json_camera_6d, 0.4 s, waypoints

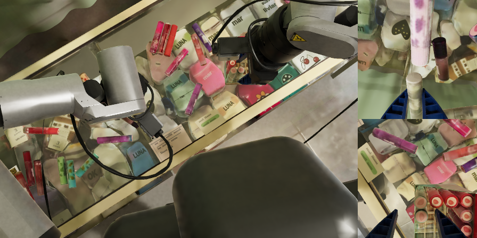R 147 -113 883, -28 21 94, -4 -98 21, 45. L -135 -47 954, -12 6 99, -70 70 -13, 15. Camera 950, 0 -19 -98
{"right": {"position": [0.147, -0.113, 0.883], "rotation": [-0.959, -0.018, -0.283, -0.043, -0.977, 0.208], "gripper": 0.045}, "left": {"position": [-0.135, -0.047, 0.954], "rotation": [0.706, 0.708, 0.040, -0.698, 0.704, -0.130], "gripper": 0.015}}

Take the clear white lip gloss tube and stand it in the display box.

{"right": {"position": [0.113, -0.104, 0.841], "rotation": [-0.871, -0.082, -0.484, -0.105, -0.932, 0.348], "gripper": 0.045}, "left": {"position": [-0.111, -0.042, 0.895], "rotation": [0.436, 0.900, 0.028, -0.896, 0.431, 0.102], "gripper": 0.000}}
